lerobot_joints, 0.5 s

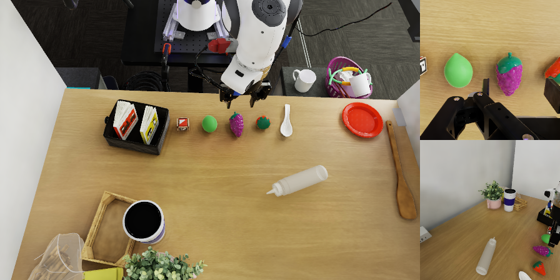R joints 14 7 2 -137 -1 142 11, 477 130 112, -2 -2 -100, -8 100 -2, 67. Camera 949 -1 828, -44 5 -90, 1 100 5
{"j1.pos": 13.8, "j2.pos": 6.7, "j3.pos": 1.8, "j4.pos": -136.9, "j5.pos": -1.4, "j6.pos": 142.4, "j7.pos": 10.7, "grip.pos": 76}

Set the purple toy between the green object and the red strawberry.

{"j1.pos": 13.8, "j2.pos": -3.9, "j3.pos": 1.9, "j4.pos": -136.4, "j5.pos": 0.4, "j6.pos": 132.7, "j7.pos": 9.6, "grip.pos": 100}
